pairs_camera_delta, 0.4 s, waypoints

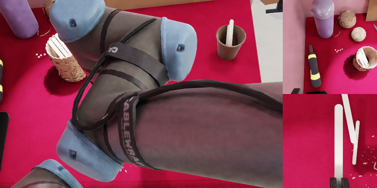R -12 38 704, 26 49 84, 4 86 -51, 8. L -325 -172 471, 10 6 99, 99 -4 -10, 87. Camera 700, -8 -51 -86

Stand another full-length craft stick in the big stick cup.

R: position x=-8 y=-12 z=-22 rotation rx=+0.0 ry=-0.2 rz=+0.0 grip=-8 | L: grip=+1
